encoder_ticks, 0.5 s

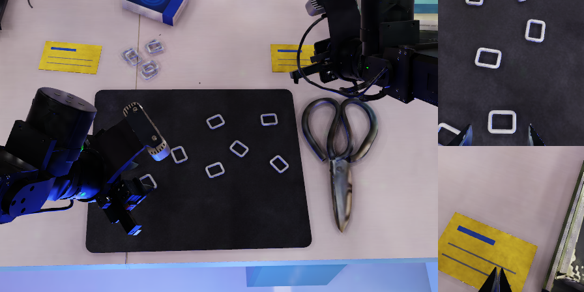R joints 5 115 70 -1 -10 -11, 506 -221 31, 63 25 -73, 36 -93 -1, 0. L joints -33 95 46 -4 15 22, 301 55 36, 31 -54 -78, -86 -51 1, 39. Camera 4 -7 703, 46 -7 -89, -4 -100 5
2108,3356,2849,2037,1933,1918,0,1677,3123,2576,1999,2216,2301,39

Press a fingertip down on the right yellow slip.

2106,3359,2847,2041,1928,1909,0,1677,3129,2575,1994,2213,2300,40
